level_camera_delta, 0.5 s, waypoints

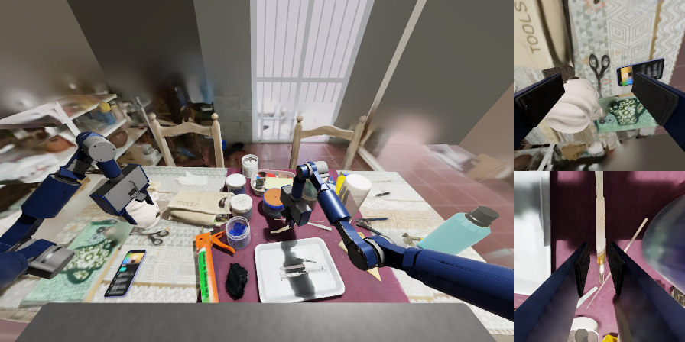R 158 667 442, 0 100 0, -38 0 92, 22. L -440 522 393, 0 100 1, -15 1 -99, 86. Base. Camera 719, 0 63 78, 100 -1 0

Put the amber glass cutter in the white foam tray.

R499505502500500500507 L500500500500500500500 B500500500
